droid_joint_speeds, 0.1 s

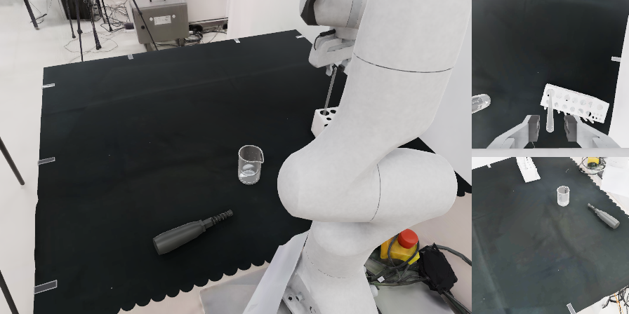R joints -19 11 -12 -124 3 133 3, 478 -281 243, -2 0 -100, 17 -98 -1, 30. Camera -240 299 750, 66 -25 -71, -34 -94 2

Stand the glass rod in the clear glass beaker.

[0.01, 0.04, 0.00, -0.05, 0.00, 0.12, 0.00, 1.00]
